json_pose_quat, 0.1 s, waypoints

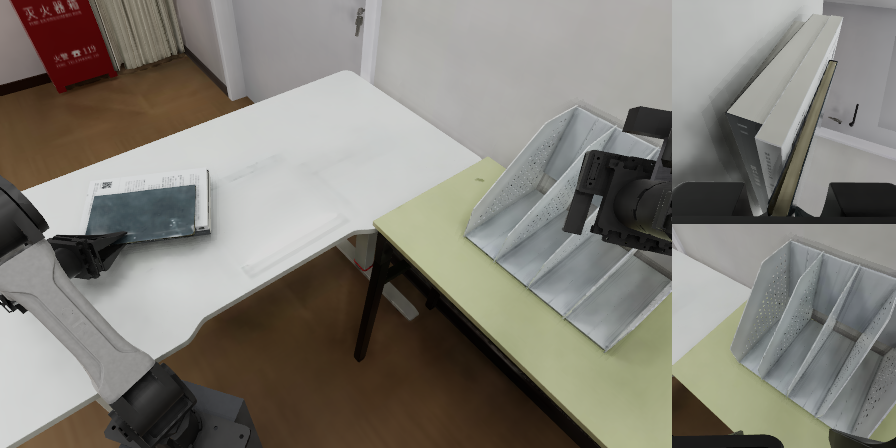R 343 -249 284, 78 0 -63, -1 -100 -1, 74. L 290 538 48, 95 -2 -32, 32 17 93, 14. Camera -119 -4 716, 64 17 -75, 27 -96 2
{"right": {"position": [0.343, -0.249, 0.284], "rotation": [0.001, -0.902, 0.006, -0.432], "gripper": 0.074}, "left": {"position": [0.290, 0.538, 0.048], "rotation": [0.453, 0.527, 0.618, 0.367], "gripper": 0.014}}

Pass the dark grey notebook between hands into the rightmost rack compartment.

{"right": {"position": [0.346, -0.241, 0.286], "rotation": [0.018, -0.898, 0.028, -0.440], "gripper": 0.051}, "left": {"position": [0.291, 0.537, 0.076], "rotation": [0.443, 0.521, 0.639, 0.352], "gripper": 0.000}}
